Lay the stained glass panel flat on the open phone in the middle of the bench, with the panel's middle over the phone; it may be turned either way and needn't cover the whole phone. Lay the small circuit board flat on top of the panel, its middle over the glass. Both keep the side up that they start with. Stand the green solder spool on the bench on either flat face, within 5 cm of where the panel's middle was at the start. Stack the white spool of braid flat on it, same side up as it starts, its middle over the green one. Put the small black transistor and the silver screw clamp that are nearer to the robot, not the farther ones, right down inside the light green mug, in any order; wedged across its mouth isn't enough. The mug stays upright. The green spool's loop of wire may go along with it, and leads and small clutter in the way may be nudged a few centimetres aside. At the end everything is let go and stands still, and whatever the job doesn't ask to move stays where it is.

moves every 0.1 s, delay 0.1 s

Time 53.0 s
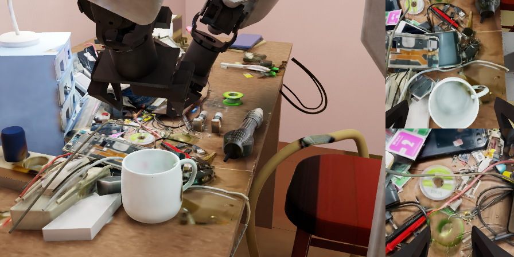C524 R487596494454589505512500599043e581521570 L483571429513585552597501475089e504486304

hold
hold
R491502496500500499519
R484504493500499498519
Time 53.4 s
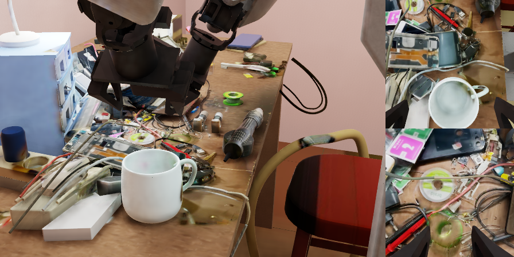C524 R487596494455589505512500599047e580521570 L483571429513585552597501475089e504486304

R480504490500498499511
R486500490
R490501493
R492505495500499499500
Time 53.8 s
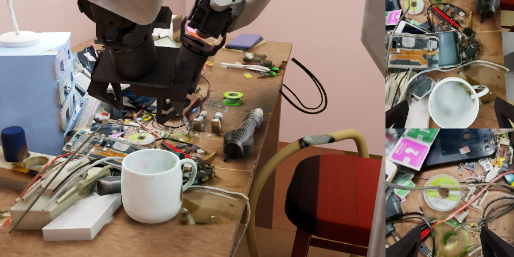C524 R483599492456590505511500599061e575522568 L483571429513585552597501475089e504486304

R491506497
R492504494
R493503494
R493503495499499500500
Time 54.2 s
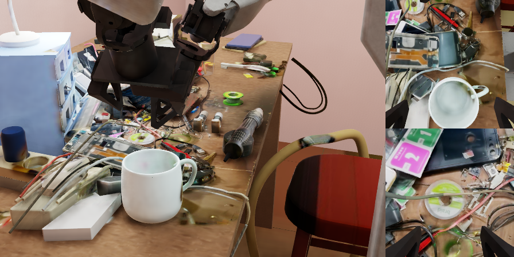C524 R480601491457590505511499599061e573523566 L483571429513585552597501475089e504486304

R493504495
R494502496
R496500497
R498499498
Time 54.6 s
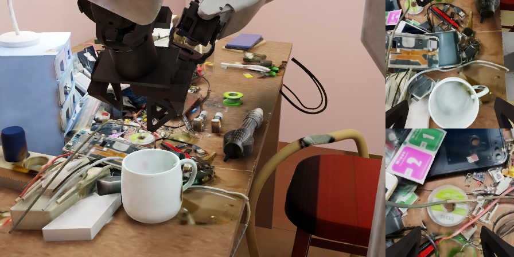C524 R478602490458590505510500599061e572524565 L483571429513585552597501475089e504486304

R499499498
R499499498
R499500498
R499499498
R499499498
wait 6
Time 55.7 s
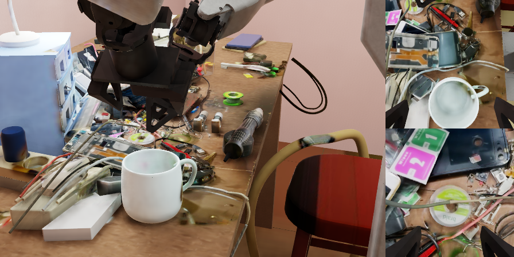C524 R478602489458590504510500600061e571524564 L483571429513585552597501475089e504486304

hold
R497501500
R495501499
R495502499
R497503499
R495510501
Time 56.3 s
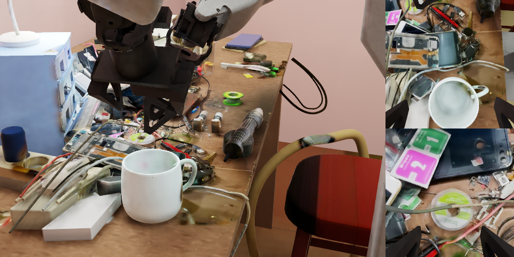C524 R477603489458590504510500600061e570524564 L483571429513585552597501475089e504486304

R492517502
R492518502
R495516499
R498513499
